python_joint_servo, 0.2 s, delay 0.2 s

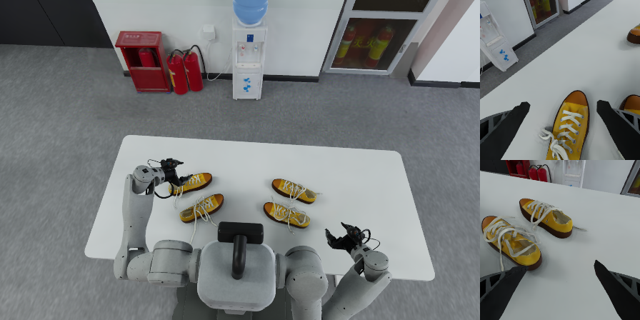R joints -125 -79 154 -120 -1 28 82, 246 -414 154, 74 29 -60, 36 -93 -1, 82. L joints 88 -50 -103 -103 -1 37 -67, 472 272 189, 58 -52 -63, -73 -67 -11, 82. Camera -144 -1 1321, 52 2 -86, 6 -100 2
right.servo_j([-2.175, -1.379, 2.680, -2.093, -0.023, 0.487, 1.423])
right.gripper.move(0.082)
left.servo_j([1.534, -0.868, -1.800, -1.802, -0.009, 0.646, -1.168])
left.gripper.move(0.082)

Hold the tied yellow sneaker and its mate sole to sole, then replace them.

left.servo_j([1.367, -0.620, -1.424, -1.714, -0.142, 0.642, -1.047])
